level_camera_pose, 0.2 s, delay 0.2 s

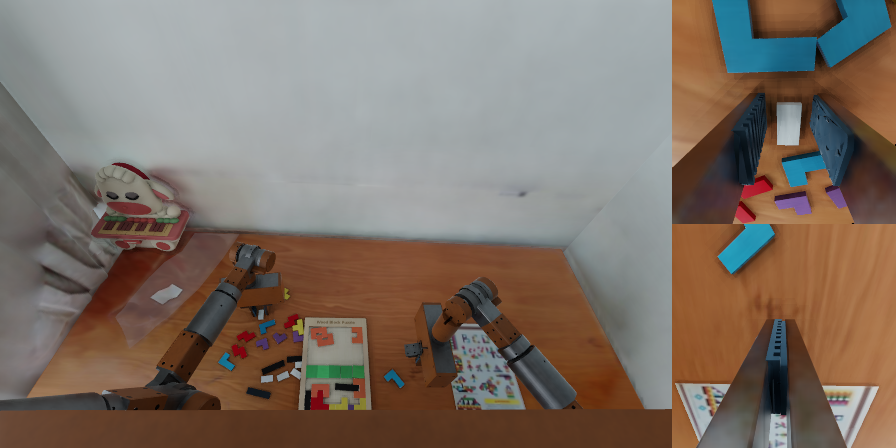R 210 829 267, -3 100 1, 0 -1 100, 0. L -225 873 425, -1 100 0, 99 1 11, 28. Base. Camera 885, 0 75 66, 100 0 0
R553707317497600501500499600000 L444718356499600500599501511028 B500500500

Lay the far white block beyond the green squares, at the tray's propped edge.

L444718356499600500599501511005
